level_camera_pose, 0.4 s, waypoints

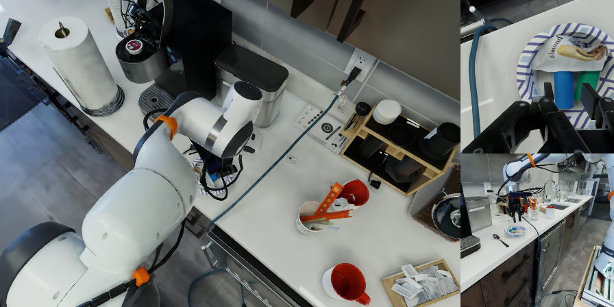R -41 850 377, -24 96 -13, -49 0 87, 36. Camera 944, 0 89 45, 100 0 0
R490712344476596487451500587036

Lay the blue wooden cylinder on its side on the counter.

R494714346470594483452501588036
